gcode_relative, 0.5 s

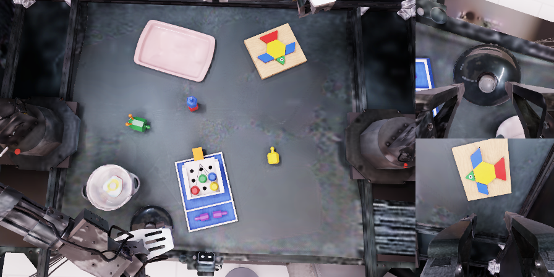R 281 -184 202, 1 0 -100, 96 27 0, 33. L -246 146 46, -1 -1 -100, -27 96 -1, 56. Camera -104 4 708, 15 1 -99, 4 -100 0

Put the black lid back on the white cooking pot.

T1 G91 G1 X0.0 Y0.0 Z0.0 A0.0 B0.0 C0.0 S33.3
T2 G91 G1 X-0.2 Y0.0 Z-0.8 A0.0 B0.0 C0.0 S55.3
